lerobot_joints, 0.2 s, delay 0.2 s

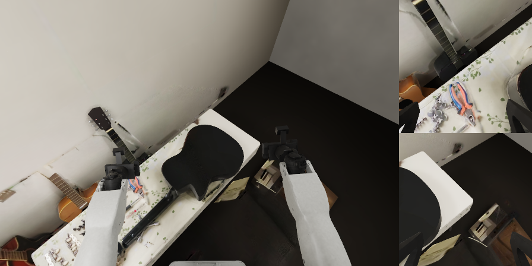R joints 6 -8 0 96 0 -40 1, 595 -280 390, 78 -6 -63, 3 -99 13, 89. L joints -9 13 5 -88 13 37 -4, 539 385 297, 68 14 -72, 14 -99 -7, 90. Torso joints -30. Base. Camera 157 57 1126, 56 -1 -83, -1 -100 1
{"right_j1.pos": 5.7, "right_j2.pos": -8.5, "right_j3.pos": 0.5, "right_j4.pos": 96.4, "right_j5.pos": -0.2, "right_j6.pos": -39.7, "right_j7.pos": 0.7, "right_grip.pos": 99, "left_j1.pos": -9.4, "left_j2.pos": 12.9, "left_j3.pos": 5.0, "left_j4.pos": -88.1, "left_j5.pos": 12.6, "left_j6.pos": 36.5, "left_j7.pos": -3.9, "left_grip.pos": 100, "t1.pos": -30.0, "forward.pos": 0.0, "left.pos": 0.0, "turn_left.pos": 0.0}

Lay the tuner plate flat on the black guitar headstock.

{"right_j1.pos": 5.7, "right_j2.pos": -8.5, "right_j3.pos": 0.5, "right_j4.pos": 96.4, "right_j5.pos": -0.2, "right_j6.pos": -39.7, "right_j7.pos": 0.7, "right_grip.pos": 99, "left_j1.pos": -13.6, "left_j2.pos": 13.7, "left_j3.pos": 14.9, "left_j4.pos": -76.2, "left_j5.pos": 19.2, "left_j6.pos": 33.0, "left_j7.pos": -0.8, "left_grip.pos": 99, "t1.pos": -30.0, "forward.pos": 0.2, "left.pos": -0.1, "turn_left.pos": -0.1}
